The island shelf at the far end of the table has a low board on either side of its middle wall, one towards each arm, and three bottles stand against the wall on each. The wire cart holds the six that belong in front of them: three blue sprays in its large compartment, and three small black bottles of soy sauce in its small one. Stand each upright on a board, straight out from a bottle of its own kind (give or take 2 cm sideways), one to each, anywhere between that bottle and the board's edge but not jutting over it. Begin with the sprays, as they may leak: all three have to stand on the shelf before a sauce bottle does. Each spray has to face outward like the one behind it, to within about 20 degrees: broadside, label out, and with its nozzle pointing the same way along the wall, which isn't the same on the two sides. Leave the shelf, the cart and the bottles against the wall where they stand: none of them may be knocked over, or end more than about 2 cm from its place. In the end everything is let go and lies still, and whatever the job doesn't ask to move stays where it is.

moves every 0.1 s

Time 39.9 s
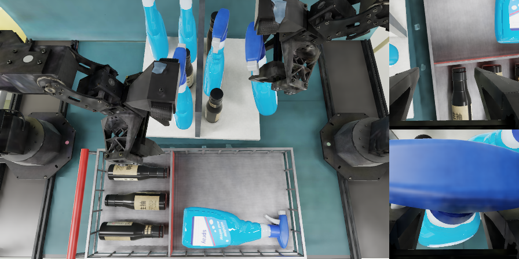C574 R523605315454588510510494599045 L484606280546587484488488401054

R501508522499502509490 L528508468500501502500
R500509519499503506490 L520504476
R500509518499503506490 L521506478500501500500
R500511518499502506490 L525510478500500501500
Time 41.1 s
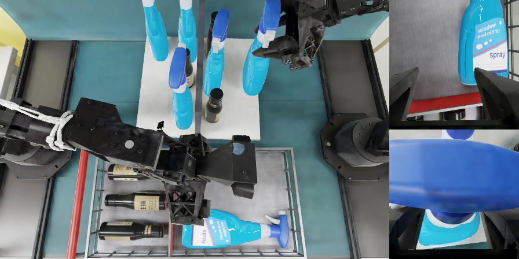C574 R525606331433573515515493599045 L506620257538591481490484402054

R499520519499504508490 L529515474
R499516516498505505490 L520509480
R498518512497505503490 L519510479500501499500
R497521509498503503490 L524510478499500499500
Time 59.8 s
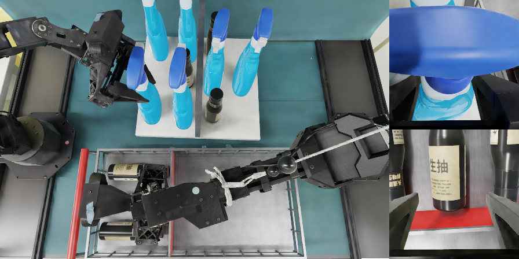C574 R467648248477597499508503600063 L472616311573565479476496403045

R491500497 L499503499
R493497497 L499503500
R493494497500500503500 L499503499
R493493498
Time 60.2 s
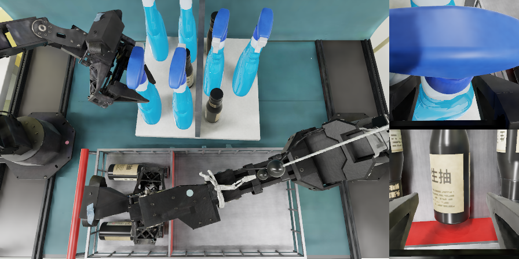C574 R465653248477597499508503600063 L472616311573565479476496403045

R494491497
R495491498500499503500 L499502500
R495491498500499503500
R495489498500499503500
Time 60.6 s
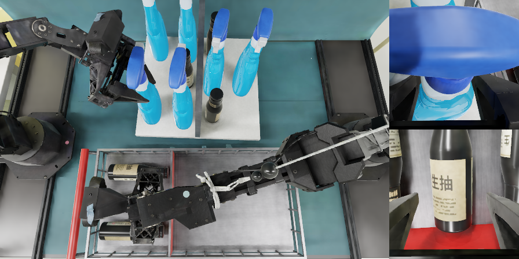C574 R464655247478598499508503600063 L472616311573565479476496403045

R496487498500500504500
R497483498500500504500
R497482499500499504500
R499484499
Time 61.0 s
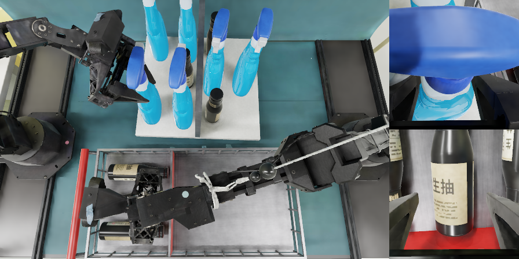C574 R463656247477597499508503600063 L472616311573565479476496403045

R499484499500499503500
R499484498 L499502499
R499484499
R499487499
R499490499 L499502500
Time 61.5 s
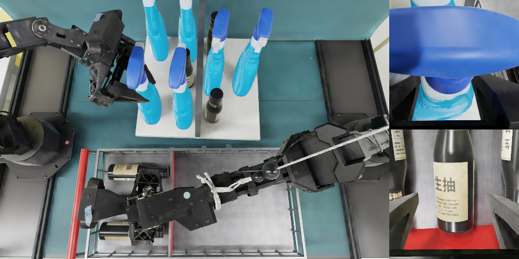C574 R463653247476597499508503600063 L472616311573565479476496403045

R498493501 L499502500
R499496500
L499502499
hold
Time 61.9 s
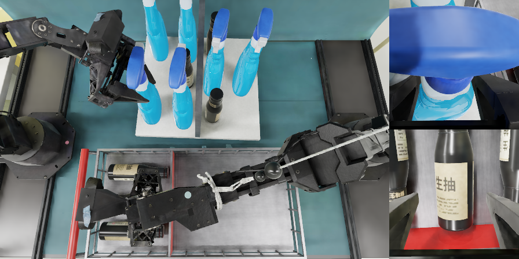C574 R463652247475597499508503600063 L472616311573565479476496403045

hold
L499502500
R499504503497500499500 L500501500500500500520
R498506505493499498500 L499502500500500500520
R495510507489498498500 L499502499500500500517
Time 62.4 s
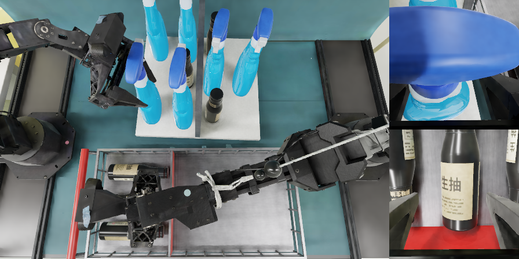C574 R463652245475597493505508600063 L472618311572566479476495403063

R491514513486498498500 L501497500
R490522511490500498500 L501496500
R491528506494501499500 L501496500
R494534500497501498500 L501496500
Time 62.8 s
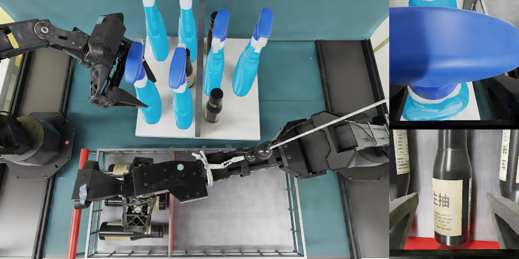C574 R459653248474595483504519598063 L472618311572566479476495403064

R496533496498500498500 L501496501
R499530498499500496500 L501497500
R500526498500500497500 L501497500
R499524499 L500498500
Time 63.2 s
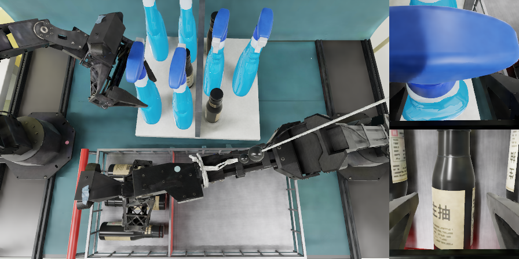C574 R457658247474595482504520598063 L472618311573566479477495403064

R499524499
R500524498500500497500
R500524497500500497500
R499524497
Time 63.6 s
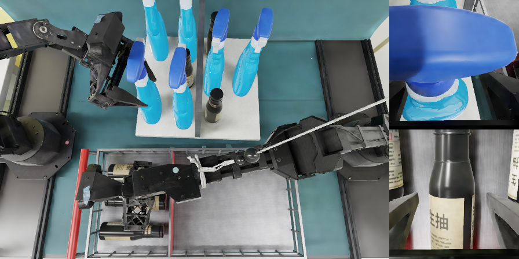C574 R456661247474595482504520598063 L472617311573565479477495403064

R500521498
R502517498
R501514499
R501514500
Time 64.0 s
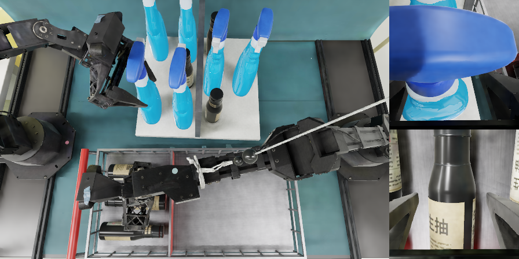C574 R456662247474595482504520598063 L472617311573565479477495403064

R502515498
R502514499
R502511499
R501506499
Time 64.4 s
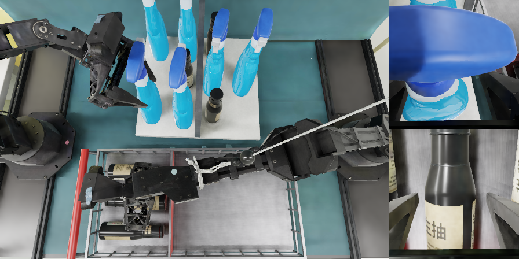C574 R456665247475595482505520598063 L472617311573565479477495403064

R501504499
hold
hold
hold
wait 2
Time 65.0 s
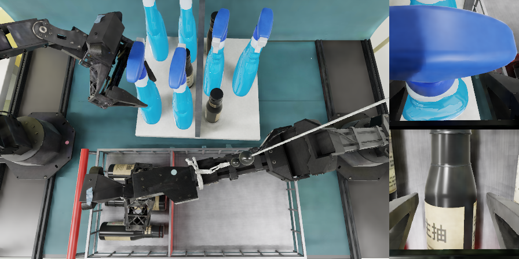C574 R456666246475595482505520598063 L472617311573565479477495403064

R500500500500500500460
R501501500500500499460
R500500500500500500460
R501501500500500500460
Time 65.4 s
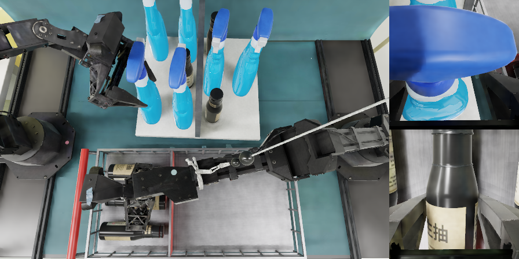C574 R456666246475595482505520598041 L472617311573565479477495403064

R500500500500500500460
R501501500500500499460
R500500500
hold
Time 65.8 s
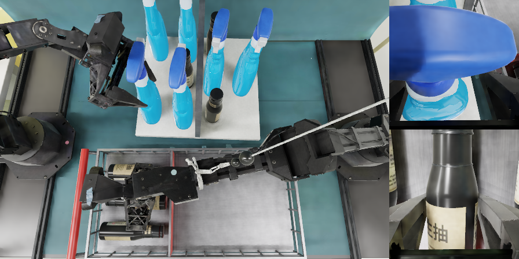C574 R457666246476595482505520598041 L472617311573565479477495403064

hold
hold
R499502501
hold
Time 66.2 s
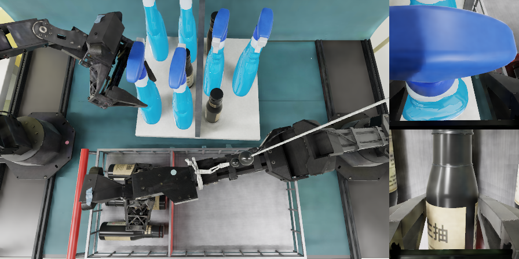C574 R457666246476595482504520598041 L472617311573565479477495403064

hold
hold
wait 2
R502489502500500502490 L496495505
R503479503499500504490 L491491509
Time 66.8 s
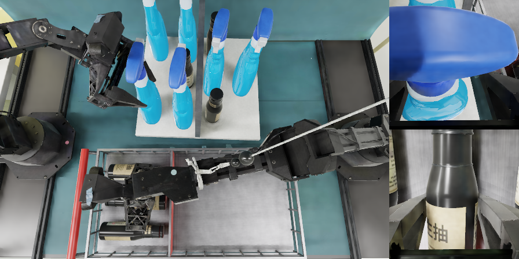C574 R457666246476595481505520598041 L472617311573565479476495403064

R504466502499500505490 L485486511
R503456503499500506490 L484484510
R500448501498499508490 L485484508
R498453501498499508490 L490489506
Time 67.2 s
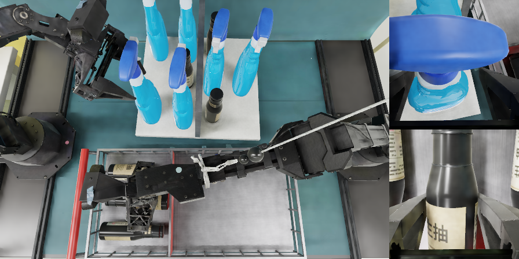C574 R458661246474595481504521598041 L467613313573565478476495403064

R498449501498500509490 L484485507
R498441503498500510490 L476479509
R498448502498500509490 L481483509
R498461503499500507490 L491491506
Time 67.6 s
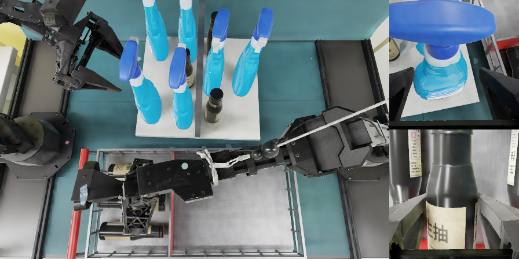C574 R458649246468592479503523597041 L460607316573565479476495403064

R499474503499500504490 L498498503
R499478503499500504490 L500500502
R499478502499500504490
R499479503500500504490
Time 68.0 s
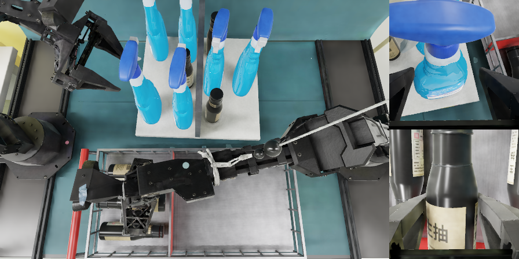C574 R458647246467592479502523597041 L460607316573565479476495403064

R499481503500500503490
R499487503
R499494502
R499495501
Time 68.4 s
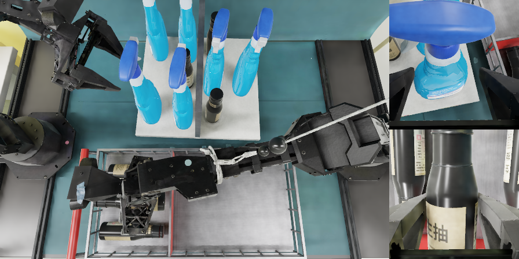C574 R458645246466592479502523597041 L460606316573565479476496403064

R498494499
R498496500
R499498499
hold
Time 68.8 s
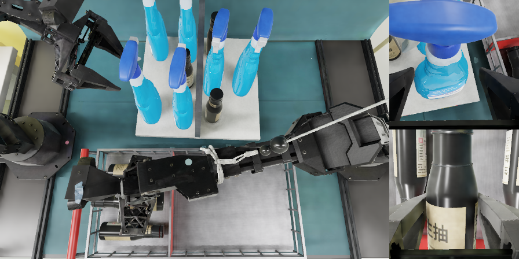C574 R457643247465591479502523597041 L460607316573565479476495403064

hold
hold
R500503500
R500503500
R500503500
R500502499
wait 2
R503488503501502502490 L500500499501501500489
R504475508503503504490 L500499500501500500489
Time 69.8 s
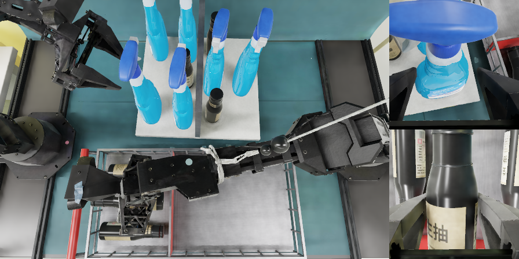C574 R457642248464591480502522598040 L460607316573565479476496403057

R508464515505505508490 L500500500500500500494
R511460519506506510490
R513460520506507511490
R510477513504505507490
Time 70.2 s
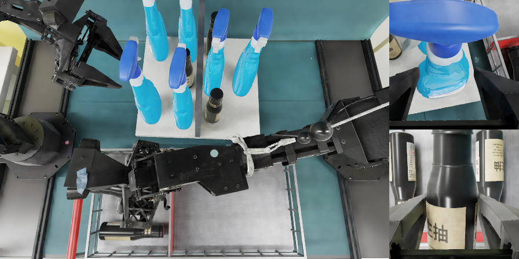C574 R459627255452587489506516599040 L460607316573565480477496403053

R511480513505504507490
R514480517506505508490
R517472521507506511490
R512478513504504508490
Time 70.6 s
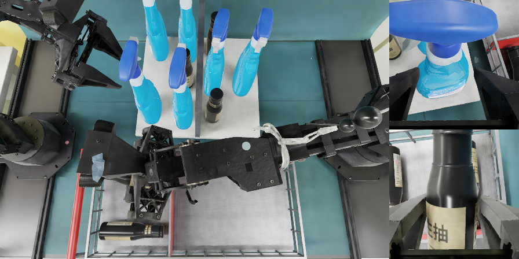C574 R462618262442582498511510599040 L460607316573565479476495403053

R513482514504504508490
R516483517505504508490
R518476523507505511490
R513483515505504508490
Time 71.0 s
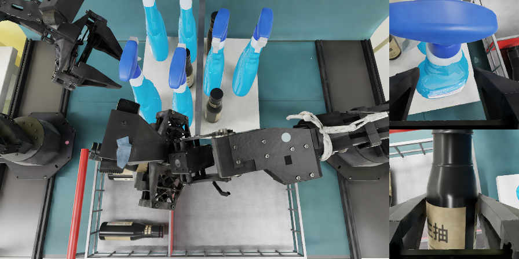C574 R466608269433574505515506599040 L460607316573565479476495403053

R513487516505504507490
R515487520505504508490
R518481525506505511490
R513488519505503508490
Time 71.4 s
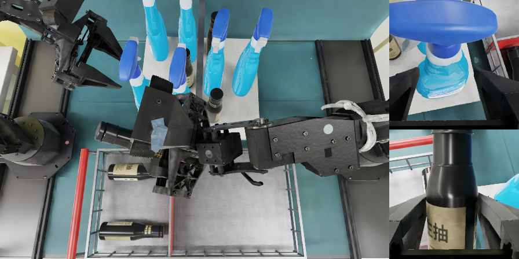C574 R471599275425565512518503598040 L460607316573565479476495403053

R513489521505503507490
R515489526505504508490
R518485529505505510490
R513490523504504507490
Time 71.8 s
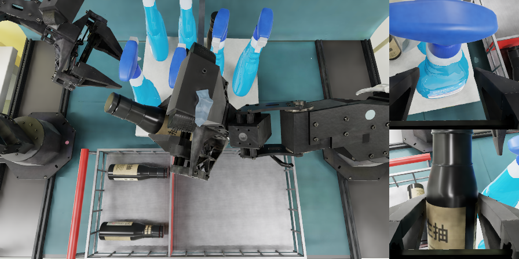C574 R476589283418555518522501597040 L460607316573565479476495403053

R512493523505503506490 L493502491500501504500
R514493525505503507490 L488505483499501508500
R516488530505503510490 L484507477499501511500
R511494524504503507490 L487507481499501508500
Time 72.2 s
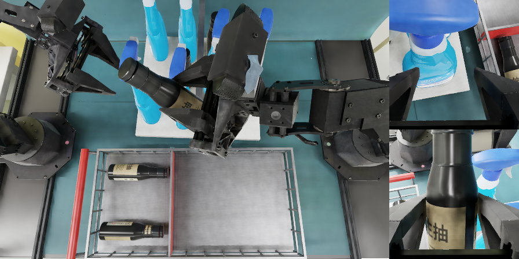C574 R482581292413543523526499597040 L457607312567571478477493403053

R511497524504502506490 L489510478499502510500
R512497525504502506490 L490513473498502512500
R515493531505502508490 L490515466497503514500
R509499524503502505490 L492512475498503511500
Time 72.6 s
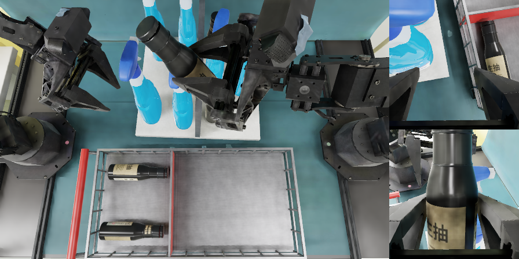C574 R487573301409531527528498596040 L454610303557578475476487404053

R509501524503501505490 L494512476499503511500
R510503526502500505490 L496514473498502512500
R513499532503500507490 L498514465498503514500
R508504527502501504490 L498510475499503510500
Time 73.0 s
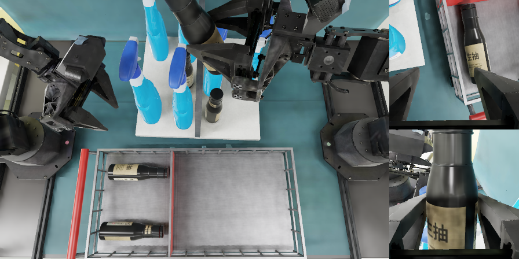C574 R492567309406521528528498596040 L453614294546584472477481405053

R508507526501501504490 L500510475499503510500
R509507528501500505490 L502511473499501511500
R512505533501499506490 L503513466499503513500
R508508527501500503490 L502509474500503509500
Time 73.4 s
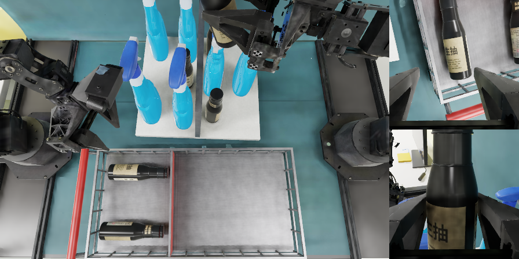C574 R499560320405508529529498596040 L453618283532589469478475406053

R508511527500500503490 L503509475500502509500
R509514529500499504490 L504511471500502512500
R512516536500499506490 L504513465500503514500
R508517530499500503490 L502510474501503509500
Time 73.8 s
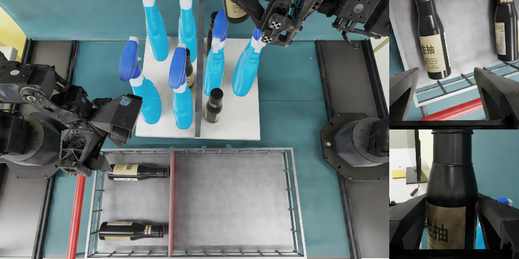C574 R504558328404499529529498596040 L455621274520592467480471406053

R508519529498499503490 L503510475501502509500
R510521529499497503490 L505511471501501511500
R514523537498497504490 L505513465501501513500
R509523531497499502490 L503510473501502509500
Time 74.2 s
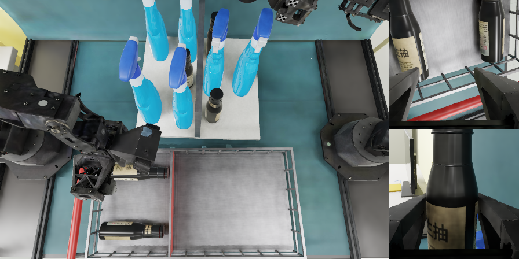C574 R512556339404488527528496596040 L457625262506594467484468407053

R508530530496498501490 L503510474501502508500
R509533530496496501490 L504511471501501509500
R514534538496496501490 L504514465501501511500
R510532533494498500490 L502509474501501508500
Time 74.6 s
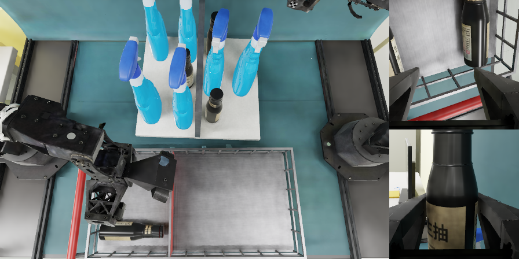C574 R518558348404483523524495597040 L458630252494594467487466407053

R510536529494497500490 L501511474501501507500
R512540527494494500490 L502514471501500508500
R516544533494494500490 L501517465501501509500
R513537529494497500490 L499512475501502507500
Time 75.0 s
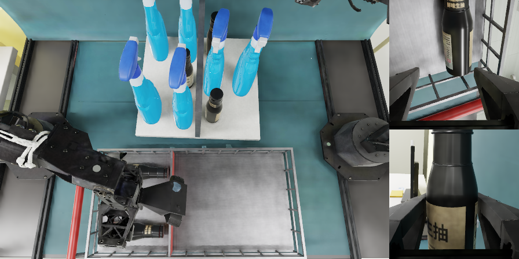C574 R524564355404480518519494598040 L459635242484593468491466406053

R510543522493497500490 L497515481500501504500
R508550517493495500490 L497521484500500502500
R510557518493494500490 L495527482501500502500
R509546517492497500490 L493521487
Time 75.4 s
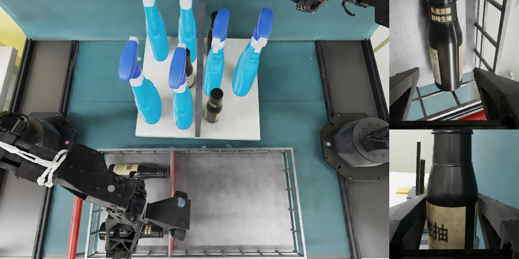C574 R528574359403479512513494599040 L460643236481593467492465407053

R505547514492497500490 L493511494
R502552512493496500490 L495503500
R502560511493495500490 L495501502
R504548511492498500490 L495501502
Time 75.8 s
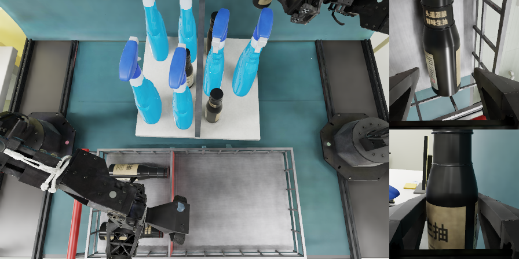C574 R529586360403478506508494600040 L459644234480593468492465407053

R503548509492498500490 L495501501
R502552507492497501490 L496501501
R501560506492497500490 L497499501
R502547505492498500490 L498498501
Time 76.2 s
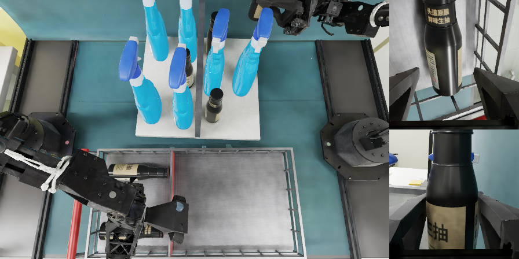C574 R530596362403476503504494600040 L458645235480593468492466406053

R502547503492498500490 L499498501
R501552502493498500490 L499497500
R500558501492497500490 L500498500
R501545501492498500490
